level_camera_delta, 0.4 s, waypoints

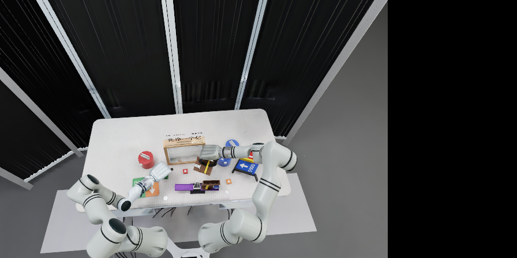R 57 1069 476, -9 88 -46, -96 4 28, 7, tips -13 101 101, -31 110 130, -29 87 77, -41 86 60, -60 81 54. L -176 1186 473, 24 97 3, 76 -20 62, 32, tips 17 93 113, 42 120 139, 36 84 80, 49 85 63, 64 81 53. Camera 1233, -1 83 55, 100 1 0

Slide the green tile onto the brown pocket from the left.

R500500500500500500493t500500501i500500500l500500500 L499505501524546525505t500500499i500500500l500500500
